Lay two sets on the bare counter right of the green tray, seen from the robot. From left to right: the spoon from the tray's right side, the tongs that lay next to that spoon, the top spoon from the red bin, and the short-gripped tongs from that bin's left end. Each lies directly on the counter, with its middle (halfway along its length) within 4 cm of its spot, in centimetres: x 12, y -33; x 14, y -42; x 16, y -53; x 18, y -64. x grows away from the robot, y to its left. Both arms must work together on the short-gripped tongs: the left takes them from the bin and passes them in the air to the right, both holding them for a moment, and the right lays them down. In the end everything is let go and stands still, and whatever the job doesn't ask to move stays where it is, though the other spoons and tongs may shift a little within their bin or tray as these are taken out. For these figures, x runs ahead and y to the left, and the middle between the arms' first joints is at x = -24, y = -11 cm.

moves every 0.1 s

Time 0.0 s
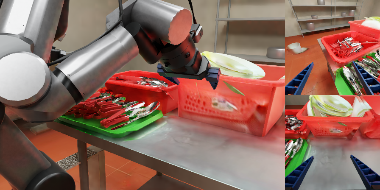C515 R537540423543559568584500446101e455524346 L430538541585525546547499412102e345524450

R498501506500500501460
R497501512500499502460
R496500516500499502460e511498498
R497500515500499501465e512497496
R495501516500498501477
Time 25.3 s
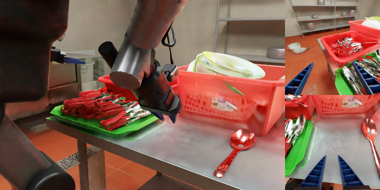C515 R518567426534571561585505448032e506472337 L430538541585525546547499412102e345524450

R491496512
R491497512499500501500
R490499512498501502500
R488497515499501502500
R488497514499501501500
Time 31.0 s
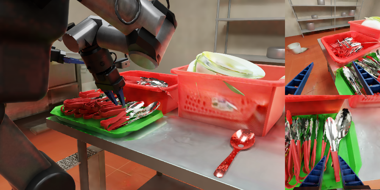C515 R479569469532589533576496436032e506506407 L430538541585525546547499412102e345524450

R504506498502494504500
R508507495502495504500
R505507496503494504500e514489480
R505505496502496503500e512490485
R504504498
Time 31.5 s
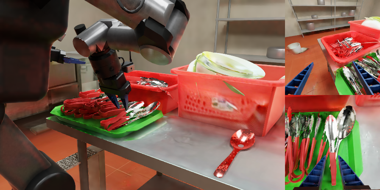C515 R481572468524589539582503442032e512503398 L430538541585525546547499412102e345524450

R501505501
R500506501
R499506500
R500506500
R500506500
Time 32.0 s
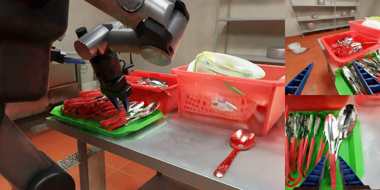C515 R482574469524589539582503443032e512503398 L430538541585525546547499412102e345524450

R500506500
R499506500
R499505500
R499505500
R499506500
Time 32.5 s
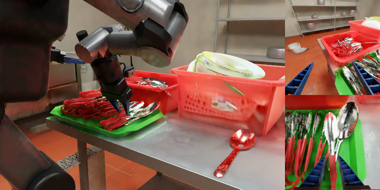C515 R482576469524589539582503443032e511504398 L430538541585525546547499412102e345524450

R499506500
R499506500
R500504500
R499502499
hold
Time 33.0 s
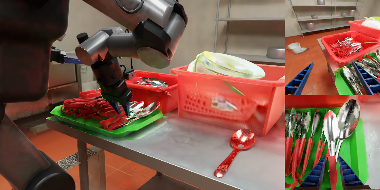C515 R482578470524589539582503443032e511505398 L430538541585525546547499412102e345524450

hold
hold
R499501499500500500468
R499500500500500500468
R499500500500500500480
R500500500500500501481
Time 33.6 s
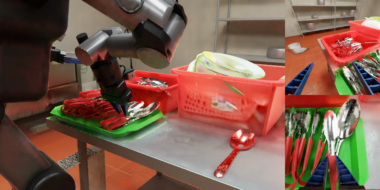C515 R482578469524589539582503443019e510505398 L430538541585525546547499412102e345524450

R500500500500500500481
hold
hold
hold
hold
R499494500
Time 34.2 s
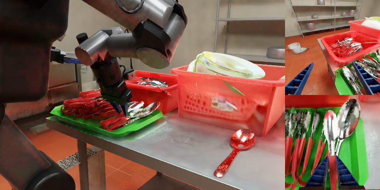C515 R482578469524589539582503443019e511505398 L430538541585525546547499412102e345524450

R499488500
R500488502
R501487503
R500485501
R499483502
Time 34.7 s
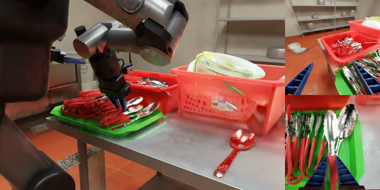C515 R481572469524589538582503443019e511503399 L430538541585525546547499412102e345524450

R500483502
R500488503
R504491498
R506493492
R508492489
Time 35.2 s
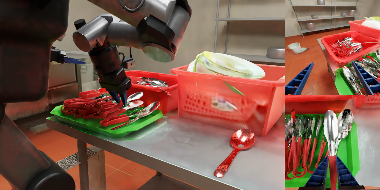C515 R482567467524589539582503443019e513501398 L430538541585525546547499412102e345524450

R508493488
R508493488
R507494488
R506494490e508488490
R508496490e508488489
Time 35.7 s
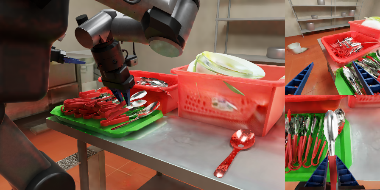C515 R485565461524589539582504442019e516497392 L430538541585525546547499412102e345524450

R511497490
R512498489
R511499489
R511499489
R510499489
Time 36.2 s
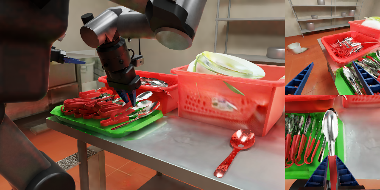C515 R490564455524589539582503443019e519492384 L430538541585525546547499412102e345524450

R511499489499500500490
R510499490
R512499492
R512500493
R514501493
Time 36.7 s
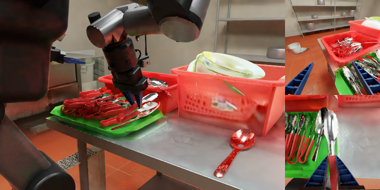C515 R495564451523589538582503443019e521488377 L430538541585525546547499412102e345524450

R514501493499501500490
R515501492
R515500493
R515501492499500500490
R514501493
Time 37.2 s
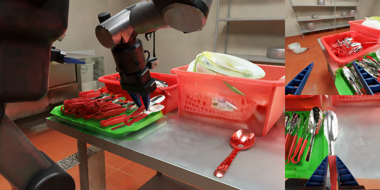C515 R501565447523590537582503443019e521483371 L430538541585525546547499412102e345524450

R515500494499501499490
R515501493
R515501493
R515501493499501500490
R515501493
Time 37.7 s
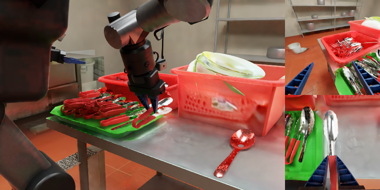C515 R508566443523591535581502442019e521479366 L430538541585525546547499412102e345524450

R515500494499500499490
R515500493
R514500494499501500490
R515501493
R515500494
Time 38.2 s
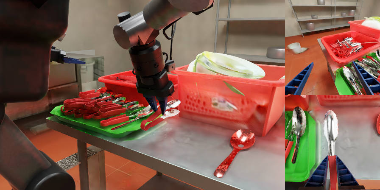C515 R514567440523591534581501442019e521475362 L430538541585525546547499412102e345524450

R515500493499500499490
R515501493
R515501493
R515501492499501500490
R515501491
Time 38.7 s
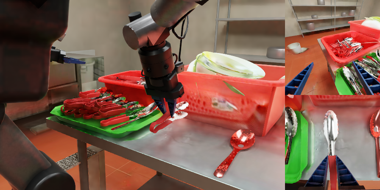C515 R520567436523592533581500442019e520472359 L430538541585525546547499412102e345524450

R515500493
R515502494499501499490
R514504494
R514504493
R514504492499500500490
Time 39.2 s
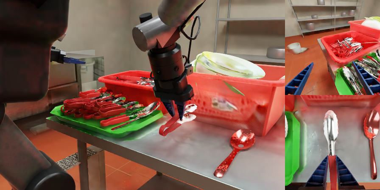C515 R527569433523592532581500441019e519469357 L430538541585525546547499412102e345524450

R514505492
R514504493499501500490
R514504493
R513504493
R510506495499500499490
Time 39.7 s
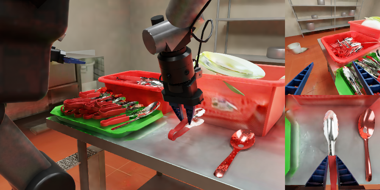C515 R533571430523592530581499441019e519468356 L430538541585525546547499412102e345524450

R507508496
R505509498
R505508498
R504507498
R504507498e499507498
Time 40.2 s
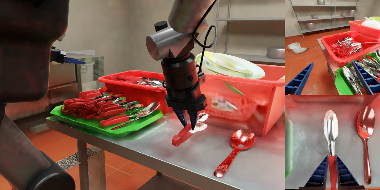C515 R535575429524592530581498441019e519470356 L430538541585525546547499412102e345524450

R504506498e499507498
R504505499
R503504500
R503504500
R503504500
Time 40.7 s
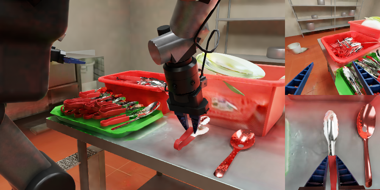C515 R537577428524592530581498441019e519472356 L430538541585525546547499412102e345524450

R503504499
R503504499
R503504499
R503505499
R503505499
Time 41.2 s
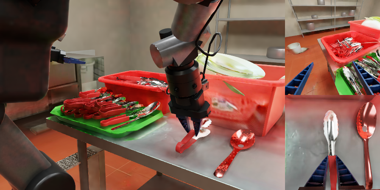C515 R538579428524592530581498441019e519473356 L430538541585525546547499412102e345524450

R503504499
R503504499
R502503499
R501502499
hold
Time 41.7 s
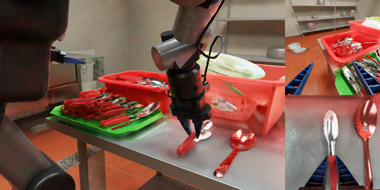C515 R538581427524592530581498441019e519474356 L430538541585525546547499412102e345524450

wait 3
R500499501499500500514
R500499500499500500511
R501498501500500500508
hold
R499493501
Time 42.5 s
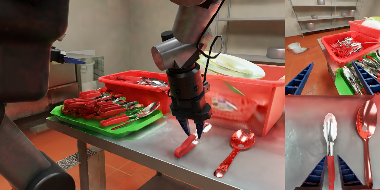C515 R538580427524593529581498441029e519474356 L430538541585525546547499412102e345524450

R498488502
R497485504501501500500
R498484504
R497484503
R498484503
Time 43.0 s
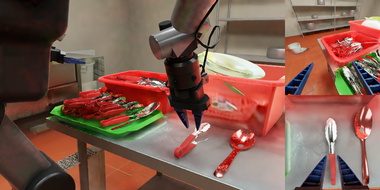C515 R537574428524593529580498440029e519470355 L430538541585525546547499412102e345524450

R497486503
R494492506501501500500
R490496508501502500500
R487499509501502500500
R486500510
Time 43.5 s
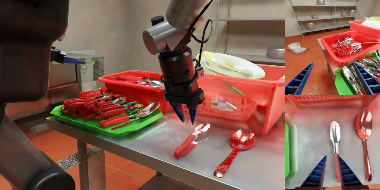C515 R533571432525592530578499438029e519470356 L430538541585525546547499412102e345524450

R486500509500502500500
R486500509501502500500
R486499510501502501500
R490500505
R490500506501501500500
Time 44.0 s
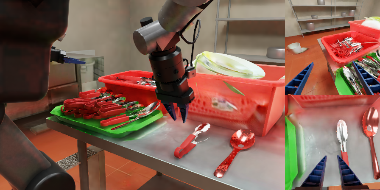C515 R528570435526592530576500435029e520474359 L430538541585525546547499412102e345524450

R489499508
R485501509501501501500
R487501509501502501500
R487500509501502500500
R486500509501502500500
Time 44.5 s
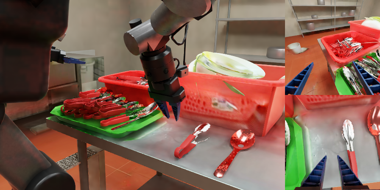C515 R522570440528591531573501432029e520478363 L430538541585525546547499412102e345524450

R485501509
R490501506
R490500506500502500500
R489500507
R486499511501501500500
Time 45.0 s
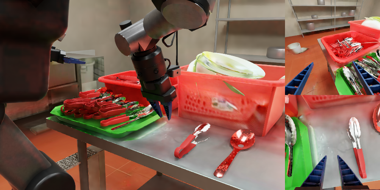C515 R517571443529591530571501430029e520483367 L430538541585525546547499412102e345524450

R487499510502502500500
R487500510e497514508
R486501508501502501500
R486501508
R490500506
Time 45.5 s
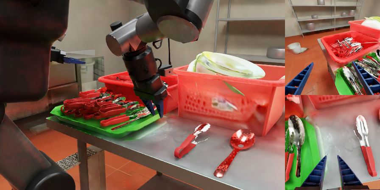C515 R511571447529590531569502428029e520489372 L430538541585525546547499412102e345524450

R490500506500501500500
R489500508501502499500
R486500510501502500500
R486500508
R487500509501502500500
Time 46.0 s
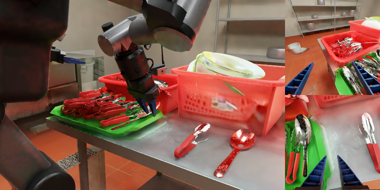C515 R506571451531590531566503425029e518494377 L430538541585525546547499412102e345524450

R487500509
R486500509501502500500
R492500506
R492501506
R491501507500501500500
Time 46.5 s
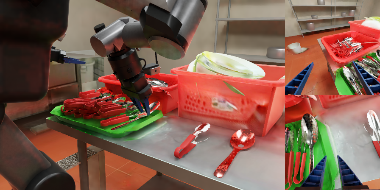C515 R501571455532589531564504423029e517498383 L430538541585525546547499412102e345524450

R488501510
R488501510500502500500
R489501510
R488501510501501500500
R490501509
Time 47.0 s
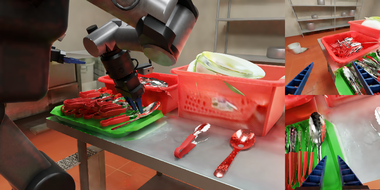C515 R495572460533589531562505422029e514502390 L430538541585525546547499412102e345524450

R492501506500501500500
R494501506
R494502507
R495502507
R496501507
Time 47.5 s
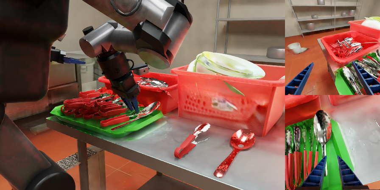C515 R492572464533589531561505421029e512504394 L430538541585525546547499412102e345524450

R496501506e500496511
R496502505e501495511
R496501505
R496501504
R497501504
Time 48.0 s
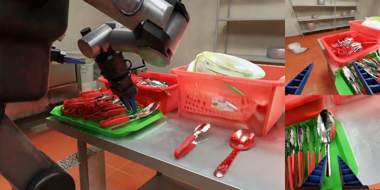C515 R490573466533589531561505421029e511504398 L430538541585525546547499412102e345524450

R498501503
R497501503
R497501503e501495509
R497501504e501494510
R498500505500500499500
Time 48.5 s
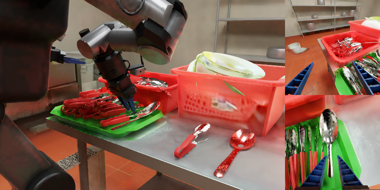C515 R489574468533589531561505421029e511503401 L430538541585525546547499412102e345524450

R497501504
R497501503
R497501503
R498501503
Re502494505
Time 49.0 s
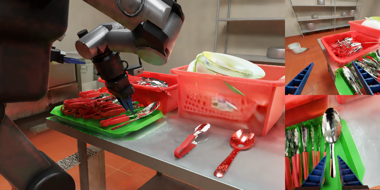C515 R487574470533589531561505421029e510503403 L430538541585525546547499412102e345524450

Re503494504
hold
hold
hold
R502504501
R504508502
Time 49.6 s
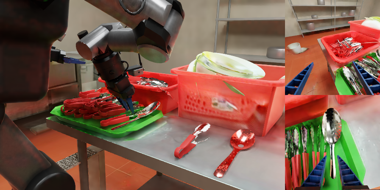C515 R488575470534589531561505421029e510502404 L430538541585525546547499412102e345524450

R504509502
R502507501
R501507501
R501507502
R501507501
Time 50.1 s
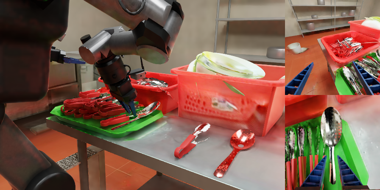C515 R490578471534589531561505421029e510503404 L430538541585525546547499412102e345524450

R501506501
R500506501
R500506501
R500506501
R501505501
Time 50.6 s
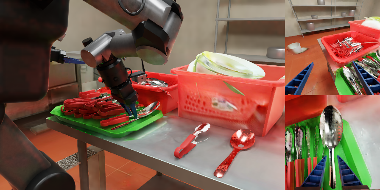C515 R491581472534589531561505421029e509504404 L430538541585525546547499412102e345524450

R500505501
R500505501
R500506501
R501505501
R500505501
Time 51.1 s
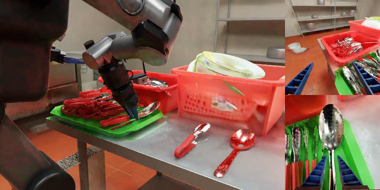C515 R492583473534589531561505421029e509504404 L430538541585525546547499412102e345524450

R500505501
R500505501
R499503500
R498502500
R498501499
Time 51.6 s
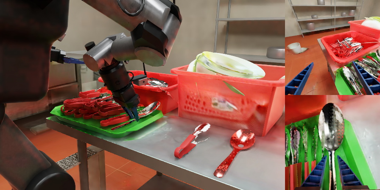C515 R492584474534589531561505421029e509504404 L430538541585525546547499412102e345524450

hold
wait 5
R500500500500500501471
R500500500500500500471
R500500500500500500479
R500500500500500500480
